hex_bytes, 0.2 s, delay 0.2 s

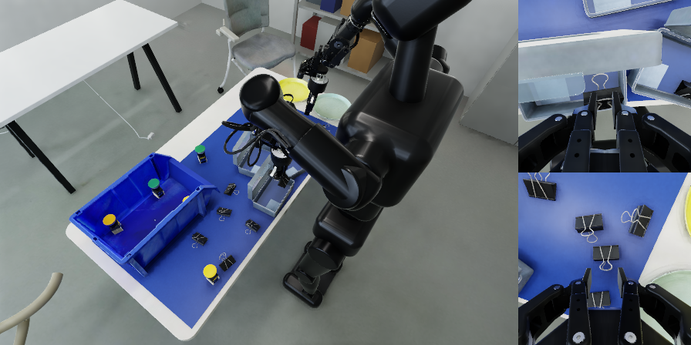R 213 864 983, -16 99 -2, 26 6 96, 38. L 81 859 628, 5 99 9, 58 -10 81, 20. Camera 957, 0 80 60, 100 0 0

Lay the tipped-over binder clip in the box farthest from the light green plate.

7F480C89C7F880680090A7F87EF878800800800E9A
